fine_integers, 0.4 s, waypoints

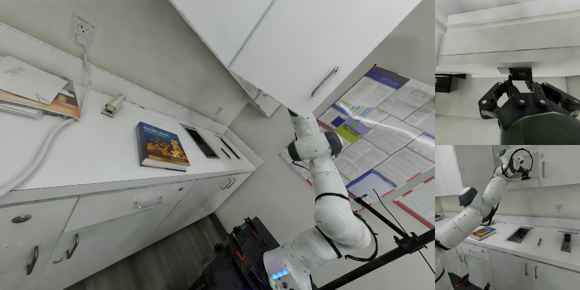R 871 -170 575, 86 -15 -49, 18 98 0, 43. Camera 241 692 357, 46 -84 -29, -60 -53 60
87127,-17013,57450,1880,20811,-1060,4289

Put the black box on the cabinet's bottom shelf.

87123,-17229,57056,1906,20922,-1117,6567
